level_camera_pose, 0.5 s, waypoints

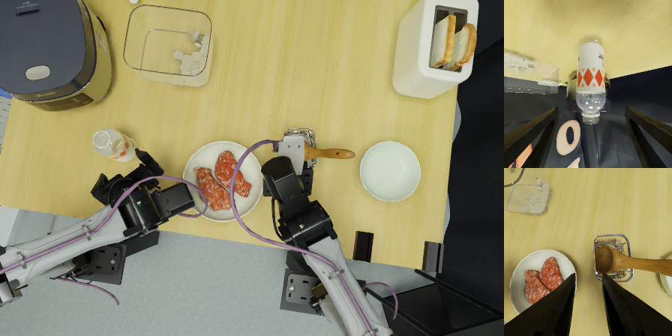R 72 890 100, -5 80 59, 100 5 2, 35. L -287 880 92, -46 62 64, -80 1 -60, 89. Camera 1052, 0 100 10, 100 0 0
R518723275495580559600505502035 L428720273454562564420501440089

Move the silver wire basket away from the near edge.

R520742285499583556600498504036 L428720273454562564420501440090
